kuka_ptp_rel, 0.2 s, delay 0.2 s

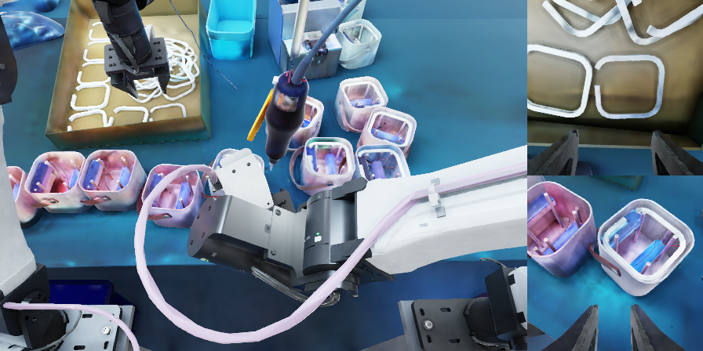R joints 82 95 50 -13 37 42, 155 39 106, 66 32 -67, 47 -88 4, 21. L joints -13 122 100 -64 -1 -25, 418 219 94, 7 0 -100, 21 -98 1, 48. Camera -71 16 557, 53 -2 -85, -2 -100 1

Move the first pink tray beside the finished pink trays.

R: PTP_REL {A1 -1.30, A2 1.19, A3 0.43, A4 1.52, A5 -1.13, A6 -1.39}
R: GRIP(19.7)
L: PTP_REL {A1 -0.17, A2 1.55, A3 1.44, A4 -0.50, A5 0.22, A6 -0.31}
L: GRIP(40.2)
